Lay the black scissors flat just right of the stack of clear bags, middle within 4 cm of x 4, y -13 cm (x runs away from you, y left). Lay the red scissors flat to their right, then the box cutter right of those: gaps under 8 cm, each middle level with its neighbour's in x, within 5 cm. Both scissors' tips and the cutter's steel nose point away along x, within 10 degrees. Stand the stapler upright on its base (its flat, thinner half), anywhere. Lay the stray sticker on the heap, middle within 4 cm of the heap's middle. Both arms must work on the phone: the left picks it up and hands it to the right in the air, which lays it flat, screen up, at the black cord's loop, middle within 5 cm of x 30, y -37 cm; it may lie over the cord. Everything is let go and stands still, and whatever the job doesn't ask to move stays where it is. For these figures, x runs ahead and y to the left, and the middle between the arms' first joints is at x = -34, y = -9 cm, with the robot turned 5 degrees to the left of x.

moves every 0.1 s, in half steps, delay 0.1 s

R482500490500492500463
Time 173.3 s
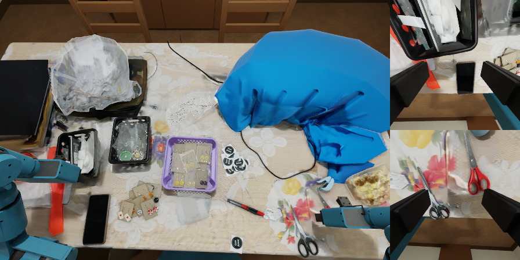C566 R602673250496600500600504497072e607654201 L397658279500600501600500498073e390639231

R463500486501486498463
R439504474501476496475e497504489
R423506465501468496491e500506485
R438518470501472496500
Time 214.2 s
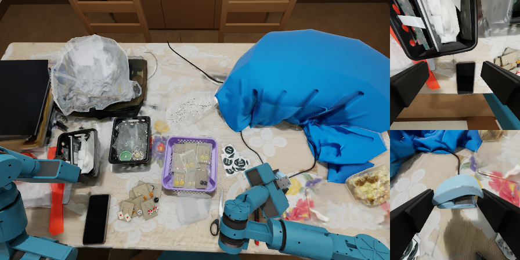C566 R565673280565562544548510413058e588630229 L397658279500600501600500498073e390639231

R432502501518442457490
R445524501513452464490
R456546501512462470490e481528475
R477550501507478483490e488530473
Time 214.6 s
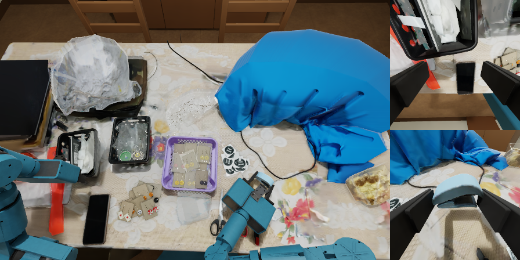C566 R553678281557539572578501437058e583632227 L397658279500600501600500498073e390639231

R493550496502492494490
R498534499
R501524498
R500510500500500500514
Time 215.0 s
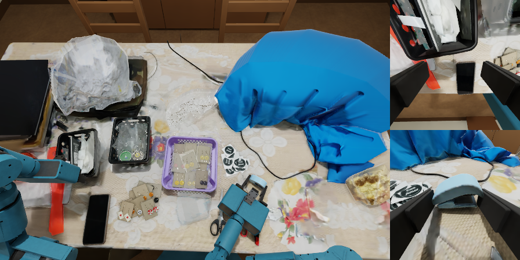C566 R552686280556537574580500440058e581636223 L397658279500600501600500498073e390639231

R500502500500500500514
R500500500500500500507
hold
hold
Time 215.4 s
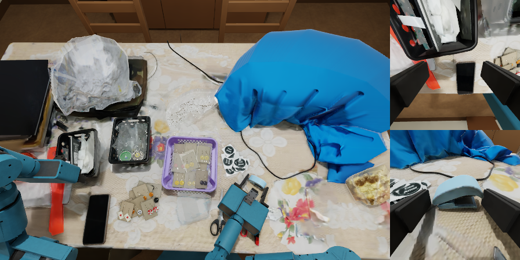C566 R552686280556537574580500440071e581636223 L397658279500600501600500498073e391639231

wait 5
R491478489 L501504496500488500460
R482458477 L505506491500476500460
R455452475512484529500 L513512485500456500460
R435452475523470553500 L517518480500438500460
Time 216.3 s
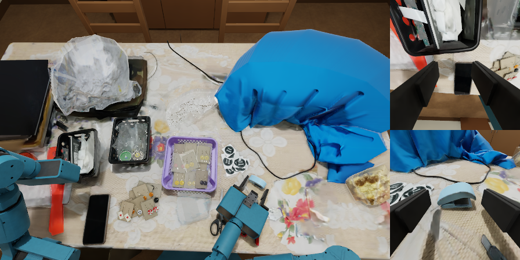C566 R546679276549538578583509444071e584636223 L397659278499600501598501517030e395641229

R433460479527464565493 L521522475501430498470
R428466481532462571493 L522522471501424498485
R430468482532462571487e583524476 L522522469499422497500
R431470480530462570487e579524469 L522522471499422497500
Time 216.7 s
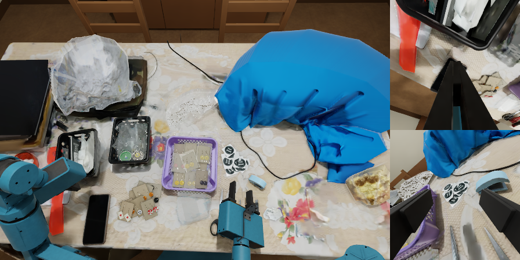C566 R530670273504531595574562477060e598638222 L401663272500600501573499568000e407645224

R434466477525462573487 L522524471498422499500
R432462476521460574487 L524524472498422499500
R438460478510460566489 L521526475500430500500
R444460478502458559493 L518526476501438498500
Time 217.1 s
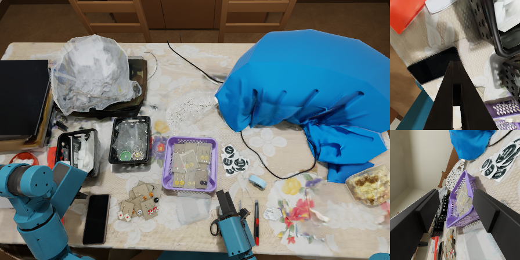C566 R514662268463508593531595504042e612639219 L405668266499600500524500597000e419647218

R456458480494462546500e552480502 L514532481501452498500e525516468
R470462482490468532500e549476505 L513540485500464500500e511520466
R483470486489478522500 L507538490498482499500
R490480491492486512500 L502532494
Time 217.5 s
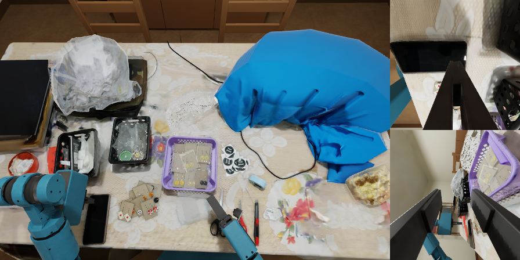C566 R506655264441500581503600502039e620635220 L407675263500600501496499600000e424650212

R495488496496494507500 L498516499
L500504500e489506496
Le490504499
hold
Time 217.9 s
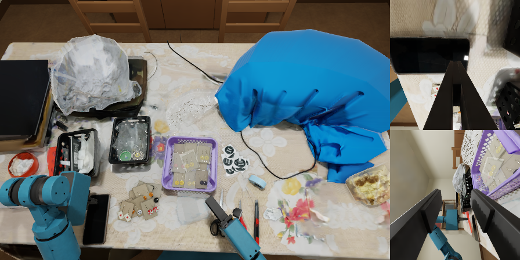C566 R505653263439500579500600500039e622633221 L408678263501600501496499600000e424651210

hold
hold
L498512518
L497522537
L495528542
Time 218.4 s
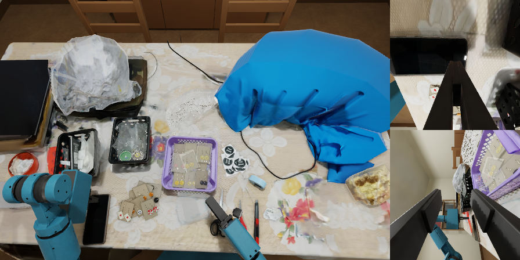C566 R505653263439500579500600500039e622633221 L408680267501600500496500600000e421651211

L497530543e458504512
L498534527e453512502
L494536513
L497530501
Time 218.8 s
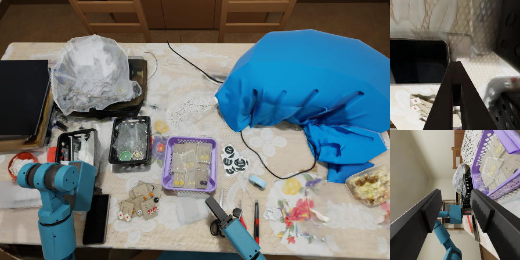C566 R505653263439500579500600500039e622633221 L407687273501600501496499600000e416652212

L499522496
L501510477e473518479
L500504460e469524471
L498502455
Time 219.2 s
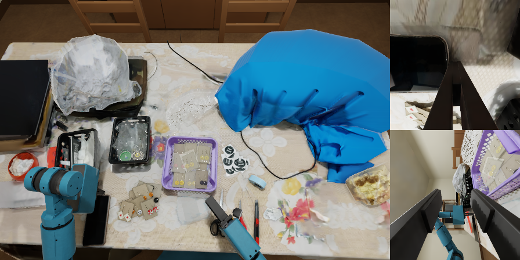C566 R505653263439500579500600500039e622633221 L407690270501600501496499600000e413655208

L501502456
L501502456
L502502454e486518466
L502500461e482516471
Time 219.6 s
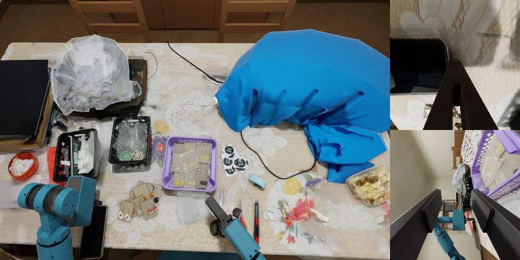C566 R505653263439500579500600500039e622633221 L408690260501600501496499600000e412659202

L498502466
L500502481
L501500496
L500500500
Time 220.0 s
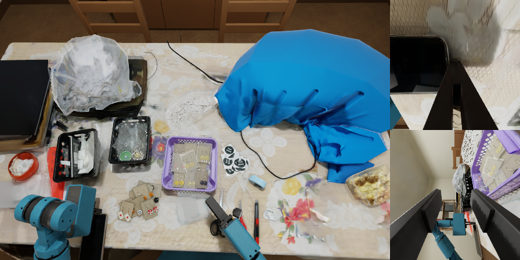C566 R505653263439500579500600500039e622633221 L408690256501600500496500600000e411660199

hold
L500478506
L500456515
L490464518496512486540
L479480514492524472540
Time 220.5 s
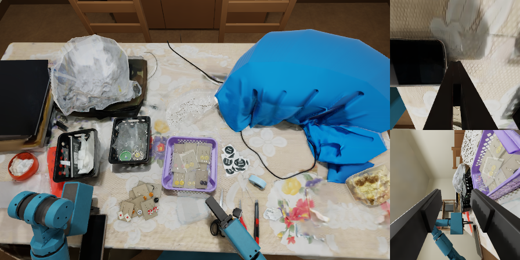C566 R505653263439500579500600500039e622633221 L408684258505600499501501600010e408658204

L461480504495536456530
L453472497499544443514
L447468477517542440500
L446464460533538441500
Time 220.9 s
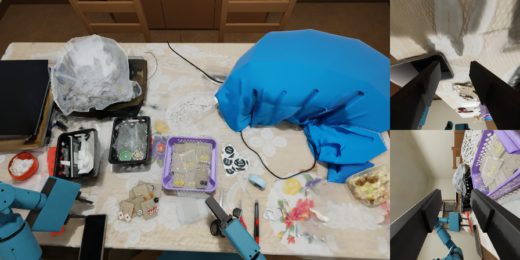C566 R505653263439500579500600500039e622633221 L399679256541591493533492594040e397656207

L451470438545530445500
L457474425552526447500e438530411
L471490413563516455500e460542370
L480502405569506461500
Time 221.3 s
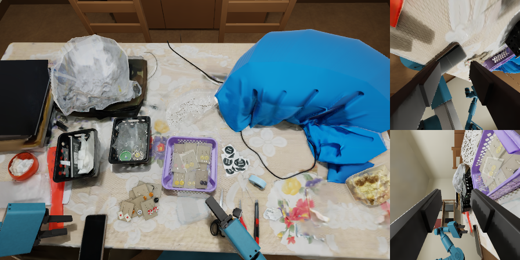C566 R505653263439500579500600500039e622633221 L391674241573567514539443572040e388660191

L497526405570496466500
L506544409570490466500
L515552419561488467500e560510370
L520554431556486470500e550502403
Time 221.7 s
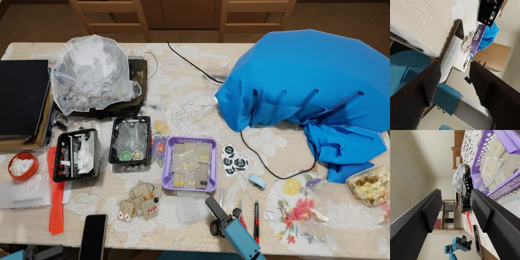C566 R505653263439500579500600500039e622633221 L392681224585531543519407531040e394666165

L523548442544488474500
L523538455534490479500
L515526471526494485500
L511518480516496490500
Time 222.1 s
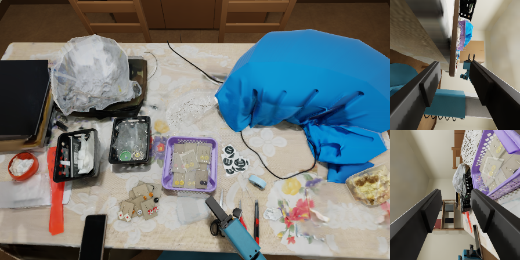C566 R505653263439500579500600500039e622633221 L397689214584504553502400504040e400665153

L505510491508498496500
L501502496
hold
hold
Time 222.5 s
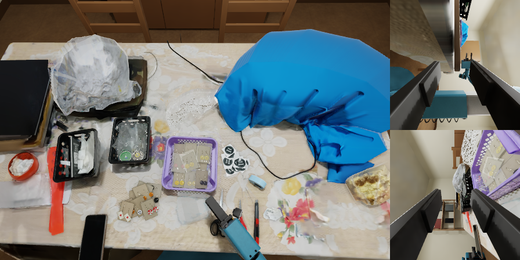C566 R505653263439500579500600500039e622633221 L397690213584501554501400500040e401665152

L517496512500500500488
L535492522501500498488
L545494529501500498494
L549498530
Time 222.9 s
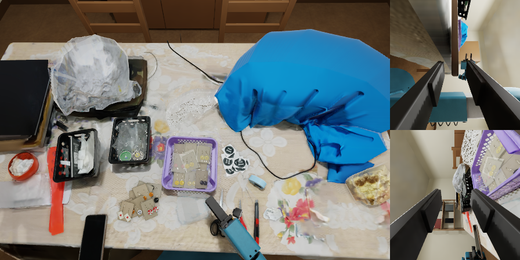C566 R505653263439500579500600500039e622633221 L403689217584500555500400500029e406665154

L542500526
L533500521
L515498511500500500471
L506498502500500500472
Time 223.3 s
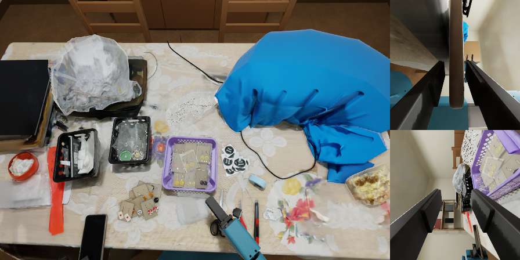C566 R505653263439500579500600500039e622633221 L409689221584500555500400500017e411665156

L500500500500500500484
L500500500500500500491
L500500500500500500491
L500500500500500500491
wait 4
L504480499
L509458499500502500491
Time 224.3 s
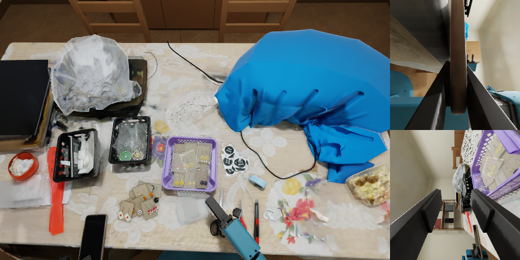C566 R505653263439500579500600500039e622633221 L410688221584501555500400501010e414664157

L540442498497508501491
L568432497497512503491
L588428507499518504491
L595428518499522502491
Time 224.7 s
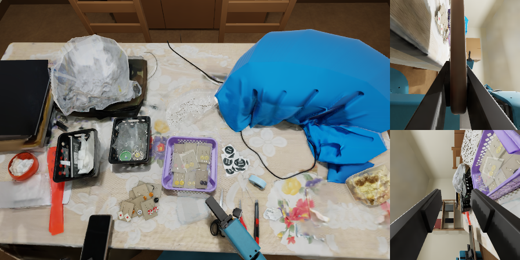C566 R505653263439500579500600500039e622633221 L422674221588503547502400504010e422663160

L598436535502528501491
L597444550503532499491e529490547
L598450563505534497491e516494554
L597458565504536499491
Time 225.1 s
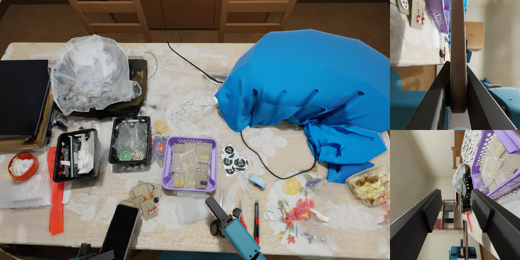C566 R505653263439500579500600500039e622633221 L442662230597503526502400503010e430660170

L593462570503536499491
L592464573504536499491e490492577
L593468576504538499491e474494576
L593474572502540501491
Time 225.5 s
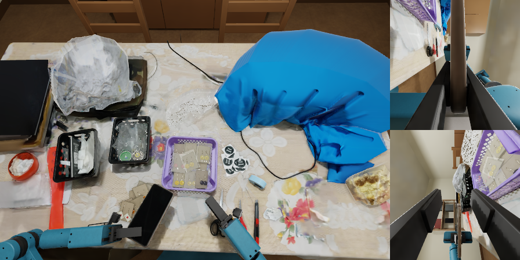C566 R505653263439500579500600500039e622633221 L463655246600501499501400501010e430657187

L588482572502538501491
L586486574503536499491e454472605
L572494563501530498491e443474593
L558502548498526499491
